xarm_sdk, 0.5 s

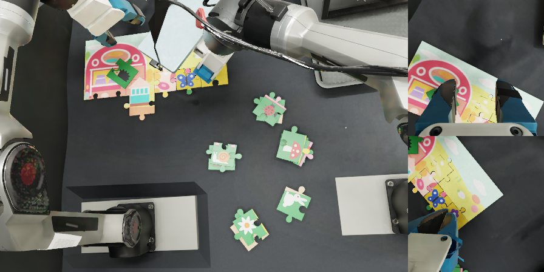R 295 73 37, 24 27 -93, 74 -67 0, 0. L 387 230 79, 27 -4 -96, 42 -89 16, 58. Camera 1 0 703, 23 14 -96, -9 -98 -16
right.set_servo_cartesian([295.5, 72.8, 36.6, -179.8, -21.1, 48.1])
right.set_gripper_position(0)
left.set_servo_cartesian([387.1, 230.2, 78.6, 170.6, -13.2, 27.3])
left.set_gripper_position(371)

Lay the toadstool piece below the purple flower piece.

right.set_servo_cartesian([296.4, 76.1, 50.9, -179.9, -23.0, 48.4])
left.set_servo_cartesian([386.9, 230.0, 78.5, 170.6, -13.2, 27.3])
left.set_gripper_position(366)
